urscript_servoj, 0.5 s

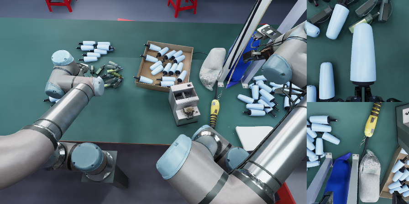R joints 46 -126 110 -95 -71 -41, 378 -379 429, 48 0 -88, -2 100 -1, 88. L joints 86 -104 133 -123 -91 193, 362 424 142, 6 -2 -100, -29 -96 0, 10. Camera -169 36 988, 50 1 -86, 4 -100 0
servoj([0.7994, -2.2028, 1.9266, -1.6646, -1.2386, -0.7162]) # right
rq_move(0) # right
servoj([1.4994, -1.8200, 2.3262, -2.1440, -1.5909, 3.3743]) # left
rq_move(227) # left

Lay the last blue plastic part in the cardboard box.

servoj([1.1436, -1.3999, 1.8559, -1.9393, -1.4974, 3.8771]) # left
rq_move(255) # left
